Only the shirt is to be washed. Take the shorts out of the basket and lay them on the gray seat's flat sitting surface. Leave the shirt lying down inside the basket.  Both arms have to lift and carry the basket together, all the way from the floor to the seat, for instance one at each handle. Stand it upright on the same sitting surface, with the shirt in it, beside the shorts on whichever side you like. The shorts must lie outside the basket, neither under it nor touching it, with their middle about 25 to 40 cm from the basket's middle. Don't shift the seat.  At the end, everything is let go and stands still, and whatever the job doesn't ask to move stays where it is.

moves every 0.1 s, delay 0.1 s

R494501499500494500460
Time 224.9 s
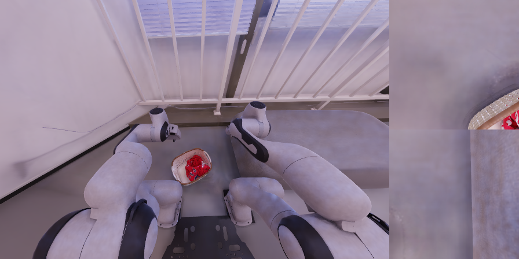C551 R572656356500600508600500500078e574585234 L448666352500600500600500501078e449582236

R488503497500489499460
R479505495500481499471
R473506493500476499493
R470508491500473498508
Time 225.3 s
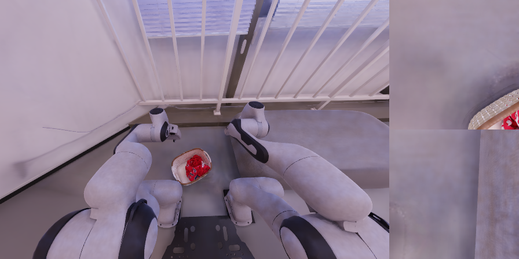C551 R569656356500600508599500510028e576585234 L448666352500600500600500501078e449582236

R470510489501472498500
R470510488501472498500
R471510489502472498500
R471510490502471498500
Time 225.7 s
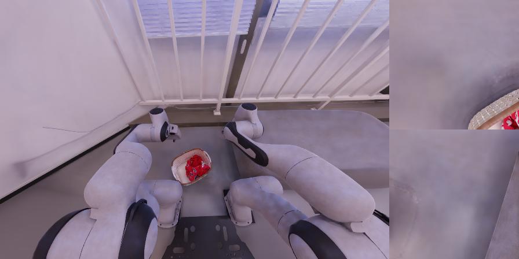C551 R560657354499600507593499536032e580585234 L448666352500600500600500501078e449582236

R471510490502471498500
R472511490502471498500
R472511491502471498500
R472511491502471498500
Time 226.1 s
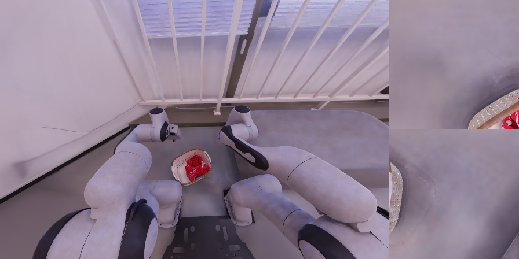C551 R551659351498600507580497560032e584585234 L448666352500600500600500501078e449582236

R471511492502471498500
R471511492502471498500
R471512493502471498500
R471512493502471498500
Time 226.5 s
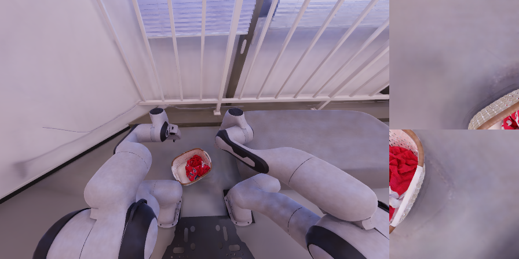C551 R543661349497600507560496580032e589585236 L448666352500600500600500501078e449582236

R471513494501471498500
R471514494501471497500
R471514494501471497500
R471514495501471497500
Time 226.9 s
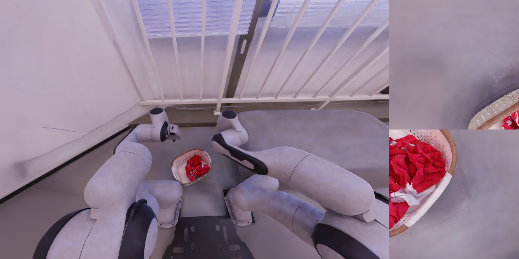C551 R534662346496600507535495593032e592584240 L448666352500600500600500501078e449582236

R471514495501471497500
R471514495501471497500
R471513496501471497500
R470513496501471498500
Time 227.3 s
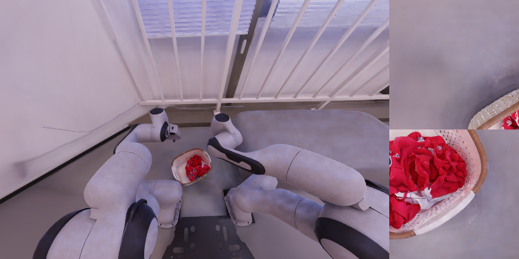C551 R526665343496600507508494599032e593582245 L448666352500600500600500501078e449582236

R470513497501471498500
R478510500501479498500
R480510501501481498500
R482510501501482498500
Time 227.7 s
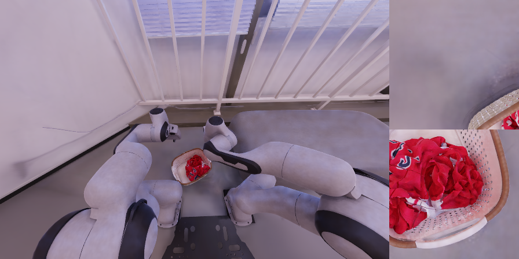C551 R518668341496600506484493598032e593580250 L448666352500600500600500501078e449582236

R482510501501482498500
R486508501500486499500
R488509502500488499500
R490509503500489499500
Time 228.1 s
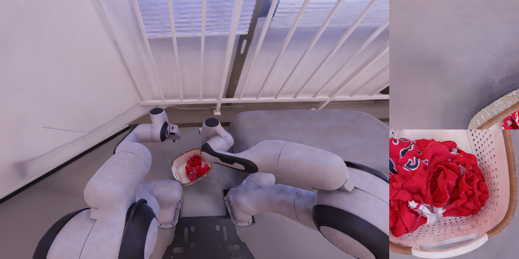C551 R514670340496600506469493595032e592579253 L448666352500600500600500501078e449582236

R491510503501488499500
R491511503501488499500
R491511503501488499500
R492511502500490499500
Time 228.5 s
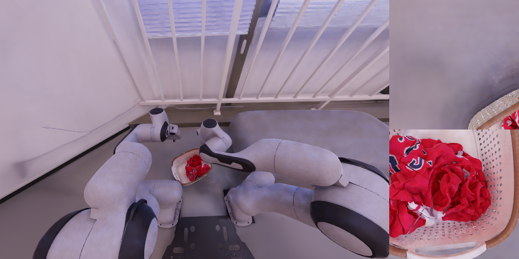C551 R512672340496600506460493591032e591578255 L448666352500600500600500501078e449582236

R494508502500492499500
R496506503500495500500
R497504504501496500500
R498503504
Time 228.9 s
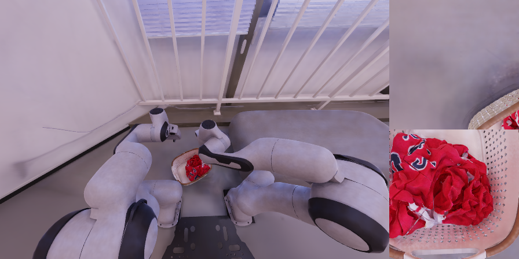C551 R511673339496600506455493589032e590578257 L448666352500600500600500501078e449582236

R498503503
R498503503
R498503502
R499503502
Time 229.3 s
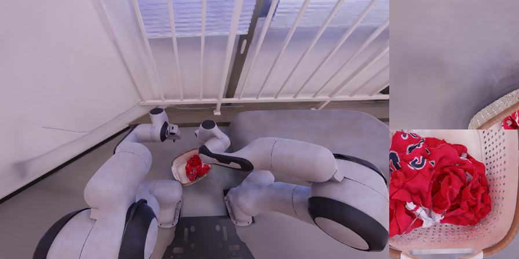C551 R511673340496600506454493588032e590578257 L448666352500600500600500501078e449582236

R499502501
hold
hold
hold
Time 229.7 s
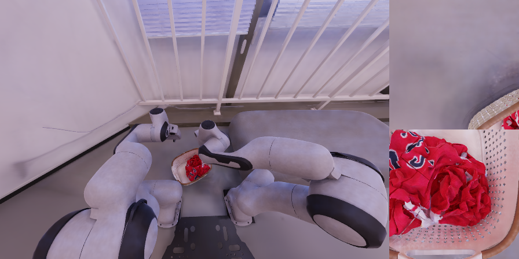C551 R511674340496600506453493588032e589577258 L448666352500600500600500501078e449582236

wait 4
R495513497
R489527494
R489528493499501500500
R486537491
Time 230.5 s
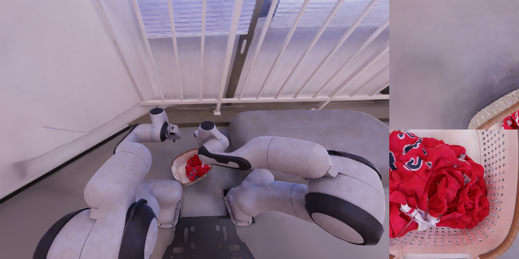C551 R509677340496600507452492587032e588577260 L448666352500600500600500501078e449582236

R484542489499504499500
R482542489500504500500
R483546488499504500500
R485549489499504500500
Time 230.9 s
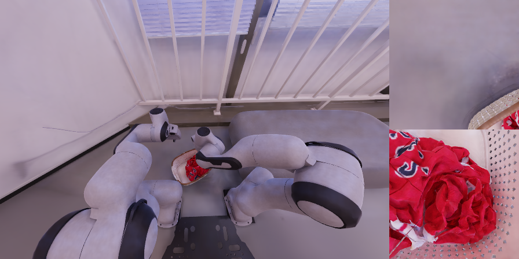C551 R505687338496600507451492587032e581575267 L448666352500600500600500501078e449582236

R488547491499505500500
R491548493499505500500
R494545494499504500500
R496541496499504500500
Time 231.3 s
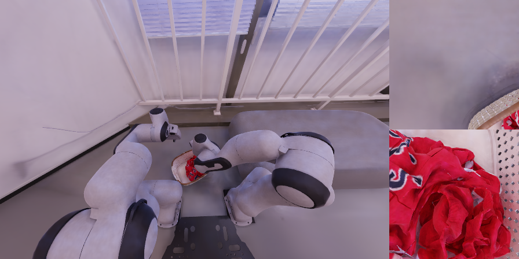C551 R502698337496600507452493587032e572574274 L448666352500600500600500501078e449582236

R498535497500503500500
R499530497500503500500
R499524498500503500500
R500519498500504500500
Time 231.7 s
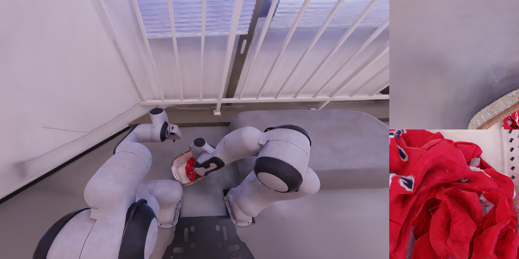C551 R501710336496600506452493587032e563576283 L448666352500600500600500501078e449582236

R500515499500504500500
R500513500500504500500
R500512500500503500500
R500512500501503500500
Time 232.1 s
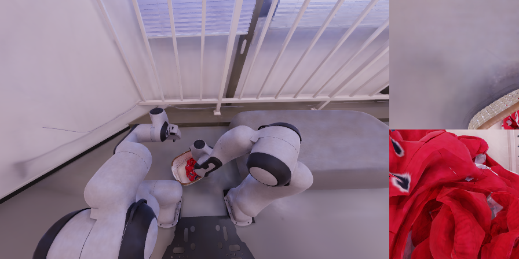C551 R501714335497600506452494587032e559577286 L448666352500600500600500501078e449582236

R499512500501503500500
R499509500500504501500
R499506501500504501500
R499504501500504501500
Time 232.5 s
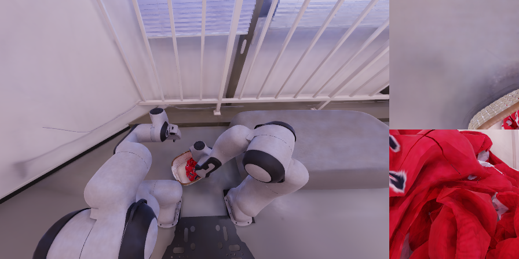C551 R501717335497600506451493587032e557577288 L448666352500600500600500501078e449582236

R499502501500504500500
R500502500500504500500
R500502500500504500500
hold
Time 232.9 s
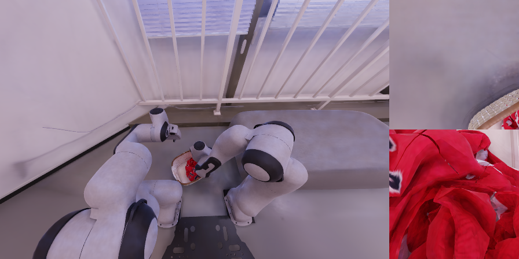C551 R501717335497600506453493588032e556578289 L448666352500600500600500501078e449582236

hold
hold
hold
R499500500500500500467
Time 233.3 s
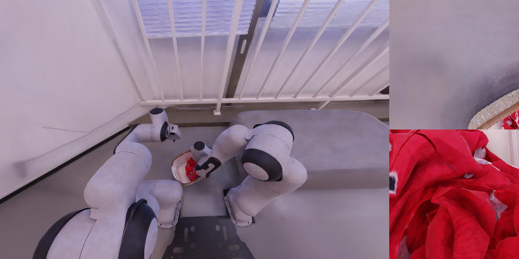C551 R501718335497600506455493589032e556578289 L448666352500600500600500501078e449582236

R500499500500499500467
R500499500500499500483
R500499501500499500488
R500499501500500500489
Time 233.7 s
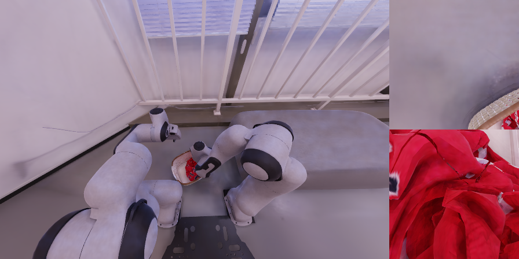C551 R501718335497600506455493589011e556578289 L448666352500600500600500501078e449582236

R500499501500500500489
hold
hold
hold
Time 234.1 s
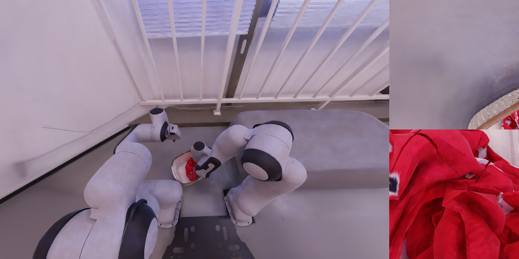C551 R501718335497600506455493589010e556578289 L448666352500600500600500501078e449582236

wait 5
R500489500
R500478500
R501461500
R502447498
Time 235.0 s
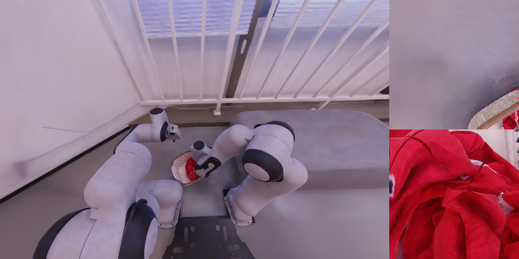C551 R500716336497600507455493589010e558577288 L448666352500600500600500501078e449582236

R503434495
R504426493
R506423491
R508423489
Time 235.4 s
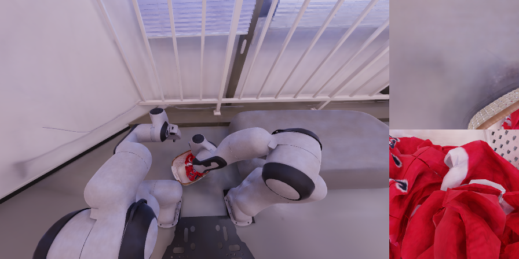C551 R500699338498600507456493589010e569575276 L448666352500600500600500501078e449582236

R512426488
R514428487498498502490
R518431488498498502490
R522433488498498502490
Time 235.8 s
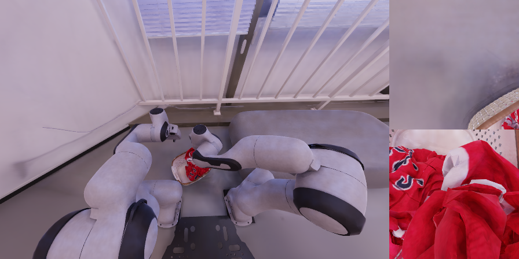C551 R502677338498600508456492589010e583576262 L448666352500600500600500501078e449582236

R517454489498498502490
R511474489497498501490
R506492490497498501490
R503501491496498500490
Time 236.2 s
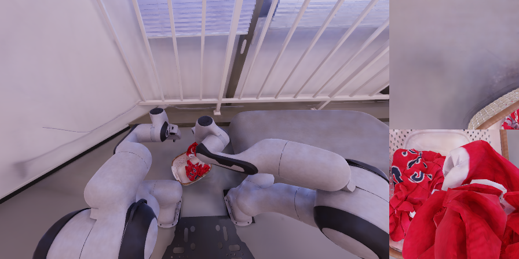C551 R506662338497600509456490589010e592579254 L448666352500600500600500501078e449582236

R502504492496498500490
R502504492496498500490
R501503493497499501490
R500502495
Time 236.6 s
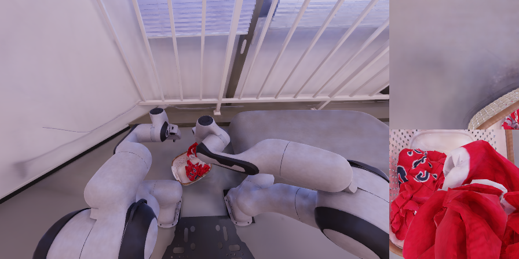C551 R507662337497600507455492589010e593579254 L448666352500600500600500501078e449582236

R500501496
R500501497
hold
hold
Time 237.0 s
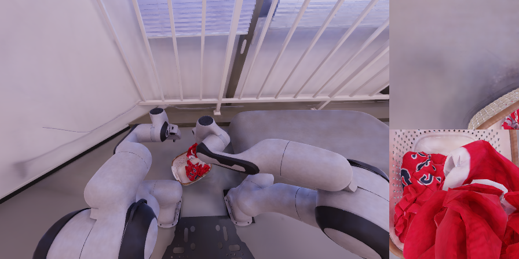C551 R507663336497600506454493589010e593579254 L448666352500600500600500501078e449582236

hold
hold
hold
hold
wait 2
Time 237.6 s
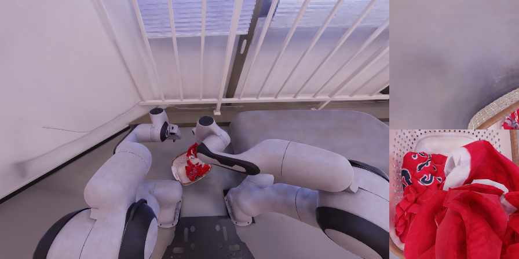C551 R507663335496600506454493589010e594579254 L448666352500600500600500501078e449582236

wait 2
R509489501
R518479501
R532463501500504500490
R542449502501507499490
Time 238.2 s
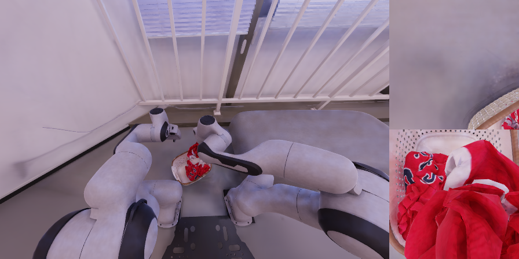C551 R509661335496600505455494589010e596581252 L448666352500600500600500501078e449582236

R550440504502511499490
R554435505503513499490
R556436505503515498490
R557438505502517497490
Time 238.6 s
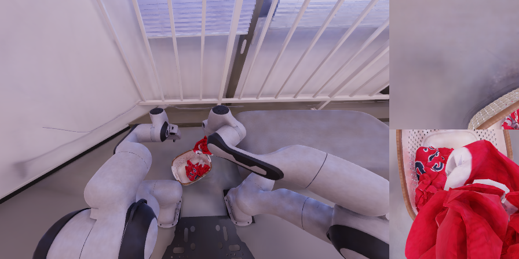C551 R522645335495600504464494593010e603587242 L448666352500600500600500501078e449582236

R560442505502519497490
R562446505502521496490
R558455506502521496490
R554463505501520496490
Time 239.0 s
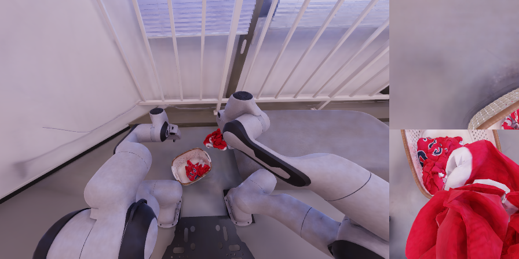C551 R539628336495600506479493598010e605593233 L448666352500600500600500501078e449582236

R549469505501519496490
R536479505500514496490
R537481505500514495490
R540482505500516495490
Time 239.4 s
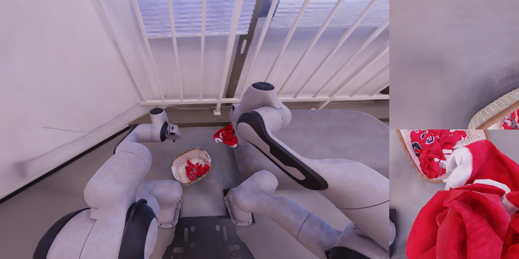C551 R552620336495600506493493600010e604596228 L448666352500600500600500501078e449582236

R547481505500518495490
R538483505501515496490
R541485504501515496490
R544486503500516496490
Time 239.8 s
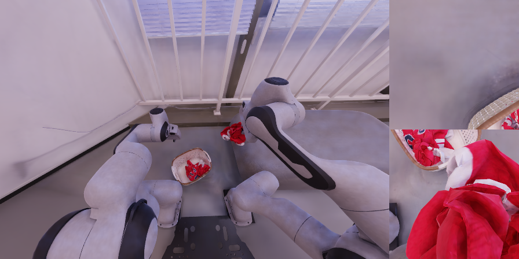C551 R562617337496600507505493600010e603597226 L448666352500600500600500501078e449582236

R550487503500518496490
R541489503500516496490
R542490503500516496490
R544492502500517496490
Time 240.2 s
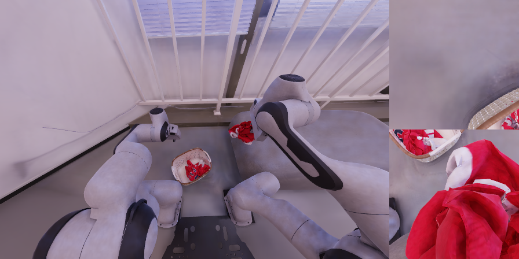C551 R573615338497600507515493599010e601598224 L448666352500600500600500501078e449582236

R550492502499519495490
R541493502499516496490
R543493502499516496490
R545494502499517496490
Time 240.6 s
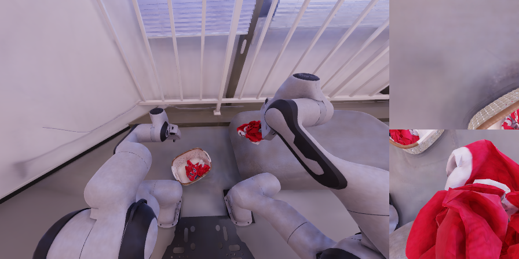C551 R585614338498600507529494596010e599598222 L448666352500600500600500501078e449582236

R551494503499519495490
R542495503498516496490
R543494503498517496490
R546494504498518495490
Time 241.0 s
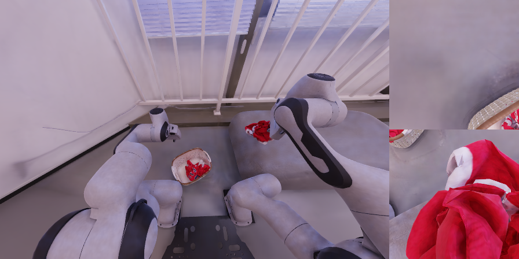C551 R597614338498600508540493591010e597598221 L448666352500600500600500501078e449582236

R552494505498519495490
R542494505498516495490
R544494506498516496490
R547494507498518495490
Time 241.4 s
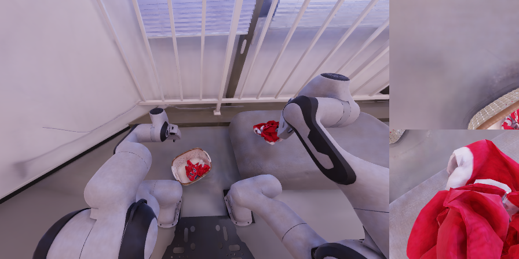C551 R608614338499600507551494586009e595597222 L448666352500600500600500501078e449582236

R553494508498519495490
R544494508498516495490
R545494508498516495490
R548494508499517495490
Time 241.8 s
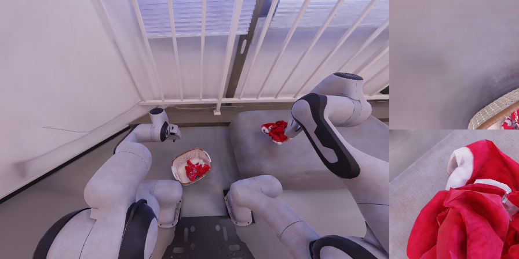C551 R619614338499600507562495579009e594595224 L448666352500600500600500501078e449582236

R554494508499519495490
R545494507498516495490
R547494506498516495490
R549494507498516495490
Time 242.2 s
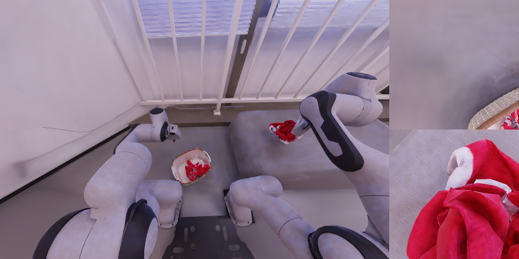C551 R631614339500600507571495571009e593592227 L448666352500600500600500501078e449582236

R555494507498518495490
R546494506498515495490
R548494506497515495490
R550493506497515494490
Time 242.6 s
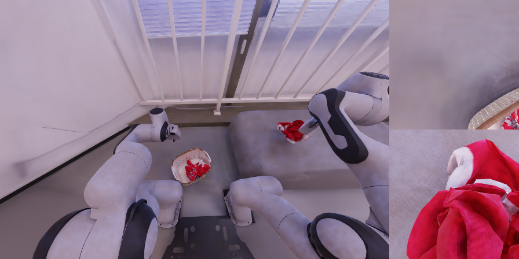C551 R642614339500600507578496562009e593589231 L448666352500600500600500501078e449582236

R556493505497516494490
R547493505497514494490
R548493504497514494490
R550493505496514494490
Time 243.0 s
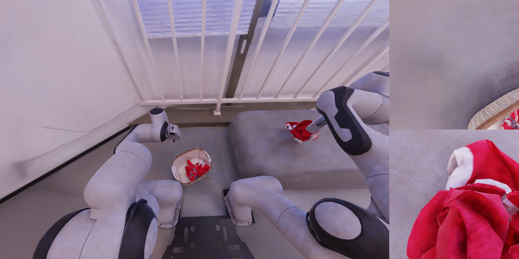C551 R654614340501600507584496554009e593586237 L448666352500600500600500501078e449582236

R556493505497515495490
R546493505497512495490
R547493506497511496490
R547492508497510496490
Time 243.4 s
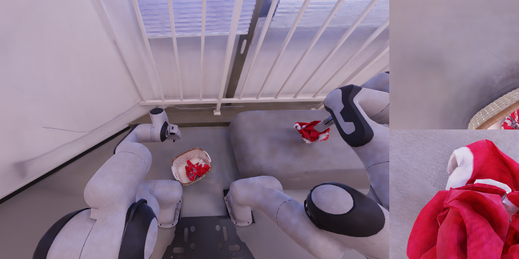C551 R666615340503600506589495544009e594583243 L448666352500600500600500501078e449582236

R553491508497511496490
R543491508497508496490
R545491507497507496490
R547490508497507496490
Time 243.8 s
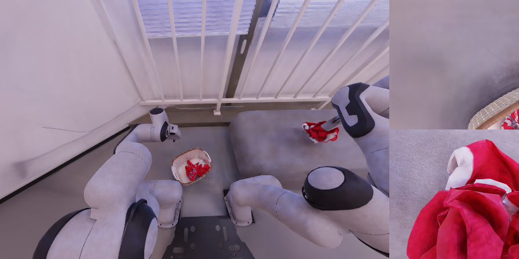C551 R678615340503600505593495537009e595581252 L448666352500600500600500501078e449582236

R554491508497508496490
R544490506497506496490
R545490506496504495490
R541492507495502495490
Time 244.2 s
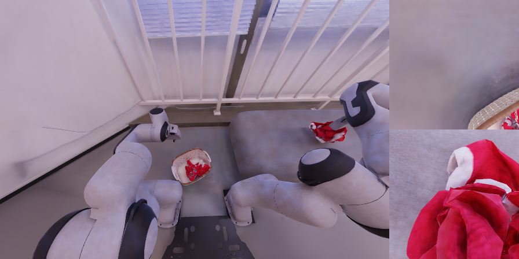C551 R689616341501600506595497531009e596578263 L448666352500600500600500501078e449582236

R538489506495502494490
R543487505493502491490
R535484505491501489490e480511601
R541496507489501490490e499520592
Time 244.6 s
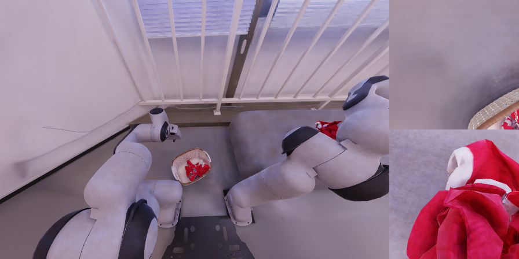C551 R699615341499599512595497530009e593577282 L448666352500600500600500501078e449582236

R545509506489500494490
R548515504491500496490
R541514502492500498490
R532517502492500499490
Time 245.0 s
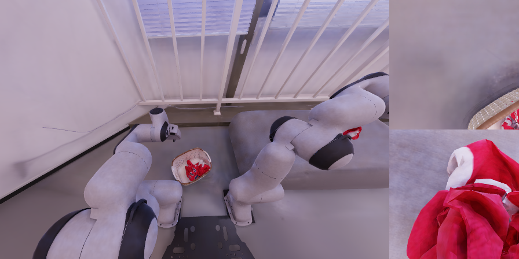C551 R709616343506599509595492529009e594582301 L448666352500600500600500501078e449582236

R523517504493499499490
R517518506494499499490
R514517506495499500490
R514515505496499499490
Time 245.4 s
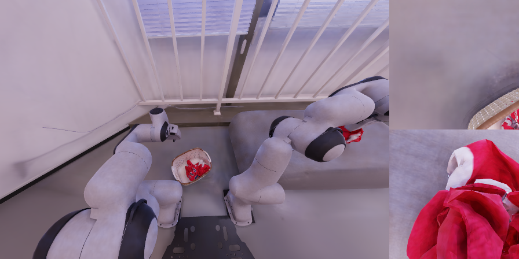C551 R715621342506600505595493529009e598586307 L448666352500600500600500501078e449582236

R514513504497499499490
R513512504497499498490
R514511505497499498490
R513511505497499498490
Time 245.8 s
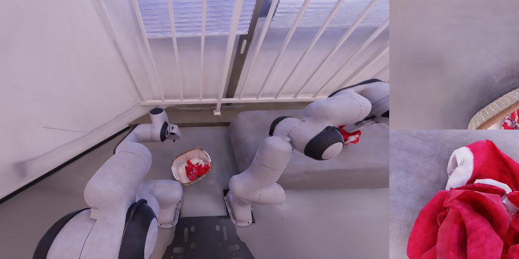C551 R717624342505600505595494529009e599587309 L448666352500600500600500501078e449582236

R513512505497499498490
R512510504497499498490
R511507504497499498490
R510506504497499498490
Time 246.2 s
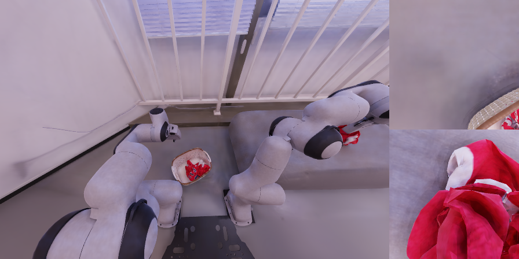C551 R718626343505600505595494529009e600588310 L448666352500600500600500501078e449582236

R509504505498499498490
R509504505498500498490
R509504505497499498490
R508504504497500498490
